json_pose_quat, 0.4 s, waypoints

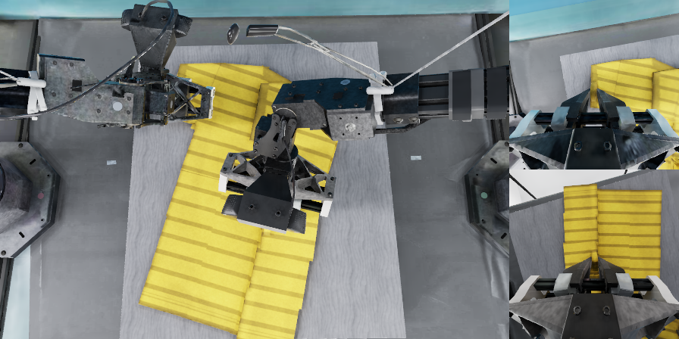R -54 -15 124, -48 11 -87, 24 97 -1, 12. L 150 138 121, 49 -5 -87, -14 -99 -2, 11. Camera -176 -11 790, 29 3 -96, 1 -100 -2
{"right": {"position": [-0.054, -0.015, 0.124], "rotation": [0.252, -0.119, -0.960, -0.024], "gripper": 0.012}, "left": {"position": [0.150, 0.138, 0.121], "rotation": [0.008, 0.964, -0.070, 0.256], "gripper": 0.011}}

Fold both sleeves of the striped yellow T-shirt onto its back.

{"right": {"position": [-0.058, -0.035, 0.174], "rotation": [0.242, -0.100, -0.961, -0.094], "gripper": 0.000}, "left": {"position": [0.147, 0.123, 0.160], "rotation": [-0.035, 0.961, -0.079, 0.263], "gripper": 0.000}}
